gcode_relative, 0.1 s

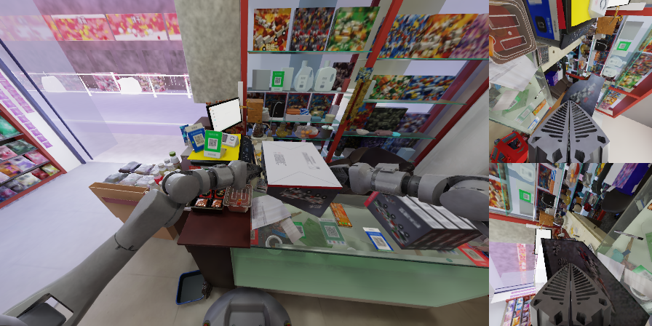R 520 -321 372, 79 41 -45, -34 -32 -88, 0. L 526 -42 374, 63 -69 -34, 45 -3 89, 0. Base. Camera 62 23 743, 81 0 -58, 0 -100 1

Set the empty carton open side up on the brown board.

T1 G91 G1 X-1.3 Y3.7 Z0.2 A-1.1 B-0.9 C1.2 S0.0
T2 G91 G1 X-2.3 Y3.8 Z0.1 A0.5 B-0.5 C-0.8 S0.0
